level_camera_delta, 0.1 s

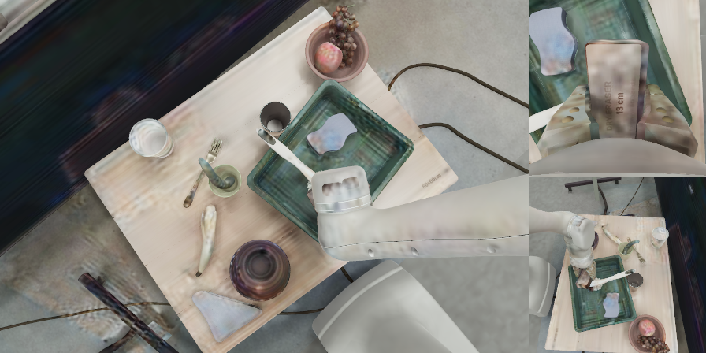R 154 738 36, 20 97 14, 46 4 -89, 52. Camera 888, -1 100 9, 100 1 0

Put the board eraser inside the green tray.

R510506511499508503460
